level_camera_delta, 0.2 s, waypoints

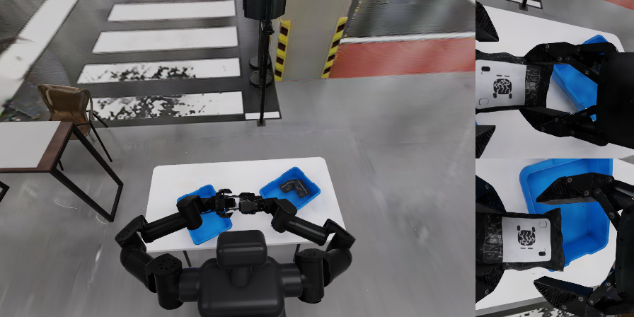R -12 1257 577, -56 73 39, -4 -49 87, 62. L -61 1249 574, 50 78 38, 4 42 -91, 98. Camera 1481, -2 82 57, 100 2 0

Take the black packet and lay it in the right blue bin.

R500500500500500500459 L499501502500499500501
